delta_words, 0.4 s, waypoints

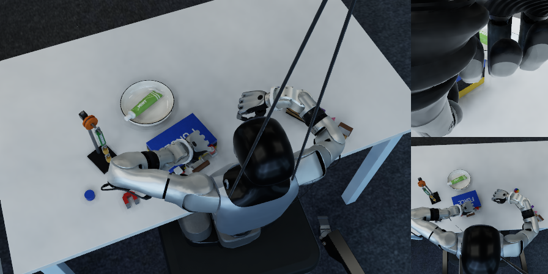R 129 1199 766, -13 90 -41, -98 -6 19, 0, tips -42 85 123, -38 98 122, -32 75 77, -47 78 73, -57 80 60. L -27 1229 656, -6 100 -5, 76 8 65, 75, tips 6 54 136, 3 146 128, 14 82 77, 29 84 75, 42 84 66. Camera 1305, 0 86 51, 100 0 0

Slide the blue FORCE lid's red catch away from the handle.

R right 0i500500500 L right 3 near 1 cw 1 open 3t500501500i500499500
